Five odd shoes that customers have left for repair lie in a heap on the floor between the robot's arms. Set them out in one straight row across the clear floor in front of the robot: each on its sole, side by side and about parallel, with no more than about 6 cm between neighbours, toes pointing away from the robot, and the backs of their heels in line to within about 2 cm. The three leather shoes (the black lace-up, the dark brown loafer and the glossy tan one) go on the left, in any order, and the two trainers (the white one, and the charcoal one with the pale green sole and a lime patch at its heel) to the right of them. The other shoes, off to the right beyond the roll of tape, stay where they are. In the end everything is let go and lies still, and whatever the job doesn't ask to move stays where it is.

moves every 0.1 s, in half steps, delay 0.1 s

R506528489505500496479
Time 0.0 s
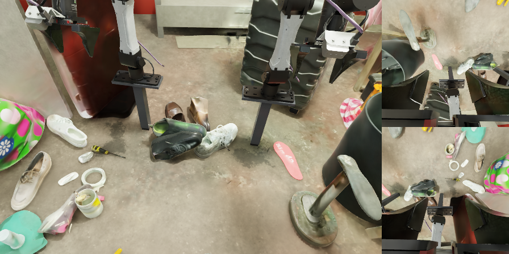C548 R417606410490588454402499519087 L577605380491588453402500518087

R510554477510500493479
R511556476512500491487
R518562483514502491500
R524568495514504491500
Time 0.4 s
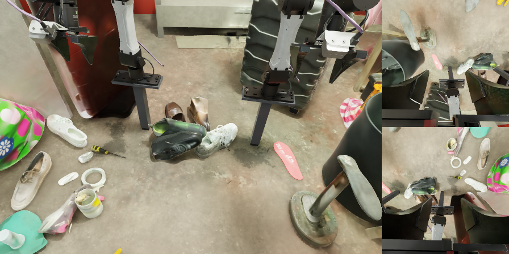C548 R418614409493591460402501519067 L577605380491588453402500518087

R530582507518504489500
R524558508513506492500
R523550515509506494500
R526550522511506496500
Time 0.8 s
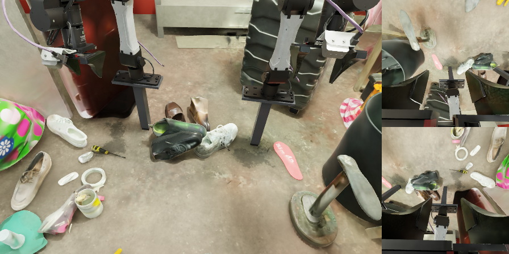C548 R422626410499595470402505520067 L577605380491588453402500518087

R531564536516506495500
R524542528511506496500
R522542527510506497500
R524548528512506497500
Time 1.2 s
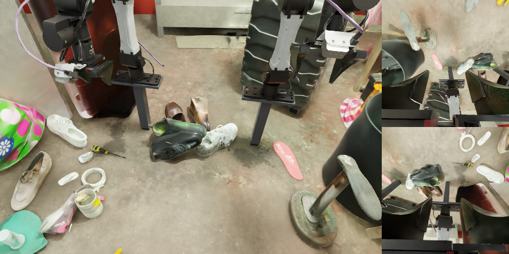C548 R426637414502598480403506522067 L577605380491588453402500518087

R531562539518506496500
R524548531514506498500
R522550524516506499500
R521556521516506499500
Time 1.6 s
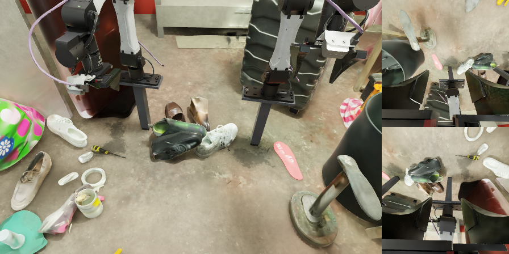C548 R430647419505599489403507523067 L577605380491588453402500518087

R528570526522506497500
R522558524521506499500
R521564521524504498500
R523568520524504498500
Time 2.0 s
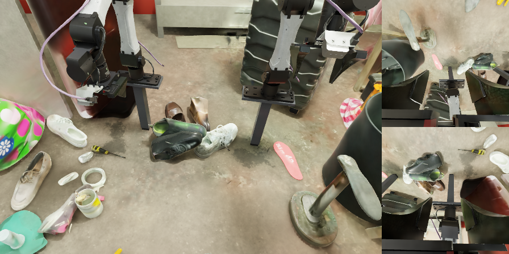C548 R433657421506600496403507525067 L577605380491588453402500518087

R528582526528504499500
R522564524526504499500
R522562524524504501500
R523566523523504503500
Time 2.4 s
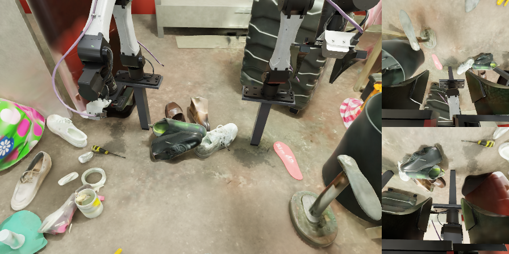C548 R437668424508599508404506526067 L577605380491588453402500518087

R529580532529504502500
R523564530526504502500
R520560530523504503500
R523562533523504503500
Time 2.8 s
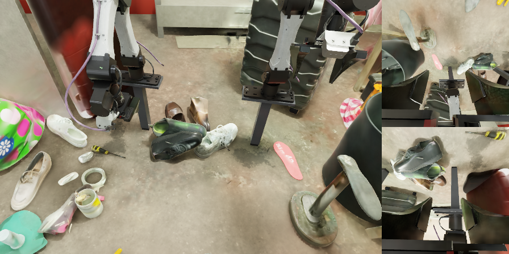C548 R440678426508598517404503526067 L577605380491588453402500518087

R527576543529504505500
R523560540528502503500
R521558539525504504500
R521560539522502504500
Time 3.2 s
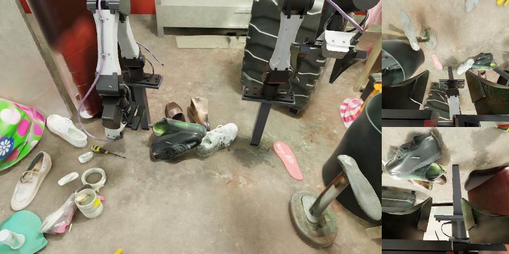C548 R444689430508596527403500526067 L577605380491588453402500518087

R527572551525502504500
R524556548523502503500
R524556541518502503500
R525560534513502502500
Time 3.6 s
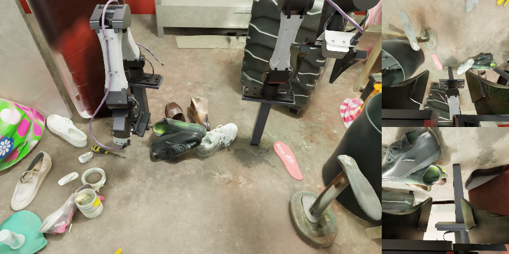C548 R447700434506594534403497525067 L577605380491588453402500518087

R528570539514502501500
R524558541514502501500
R522548537510504500500
R521538536508504499500
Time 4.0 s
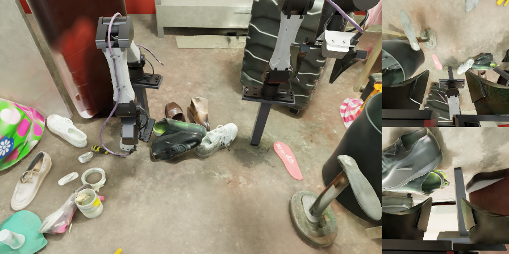C548 R450712436504593536403495524067 L577605380491588453402500518087

R519534537510504497500
R517528541510504497500
R515522539510504497500
R514516538511504498500
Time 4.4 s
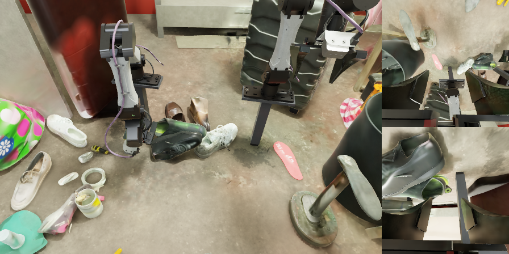C548 R452718438504594534403496524067 L577605380491588453402500518087

R515514536512504497500
R514512538514504498500
R511510541514504498500
R510510543514502498500
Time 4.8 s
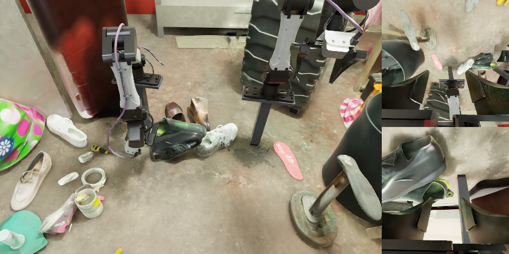C548 R453721438505595532403497524067 L577605380491588453402500518087

R510504540514502498500
R508500539516502499500
R508496536516504499500
R507494538517504498500
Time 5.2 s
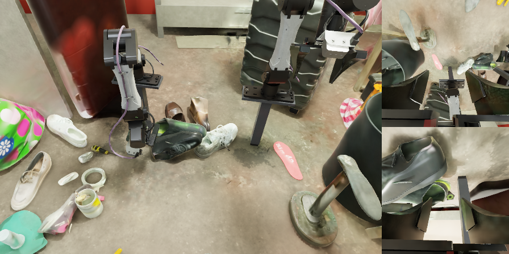C548 R453723439505595531403497524067 L577605380491588453402500518087

R507492538518504499500
R505492539518502499500
R503492535516502499500
R503488530514502501500
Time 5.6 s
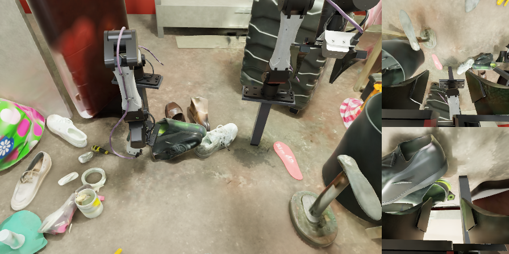C548 R454724440506594533403497525067 L577605380491588453402500518087

R501488526513502500500
R498490519510500500500
R498494513507500500500
R498498506
